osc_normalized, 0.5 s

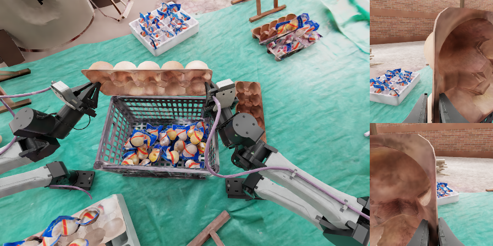R 277 -189 381, 93 35 9, 35 -94 4, 8. L 272 171 376, 83 -53 17, -54 -84 -1, 10. Camera -21 -138 788, 38 4 -92, 5 -100 -2

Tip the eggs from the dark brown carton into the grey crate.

[0.372, 0.045, -0.151, 0.002, 0.544, -0.044, 0.88, 0.414, 0.041, -0.121, 0.011, 0.532, -0.022, 0.88]
